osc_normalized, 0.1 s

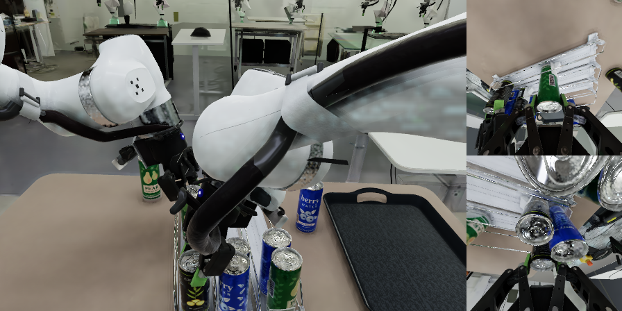R 319 55 118, -17 33 -93, -90 -44 0, 53. L 497 75 134, -6 -37 -93, 99 -17 0, 53. Camera -85 -15 554, 88 1 -47, 2 -100 2

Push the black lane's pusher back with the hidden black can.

[0.001, 0.000, -0.007, 0.000, 0.000, 0.000, 0.72, 0.000, 0.000, 0.000, 0.000, 0.000, 0.000, 0.71]
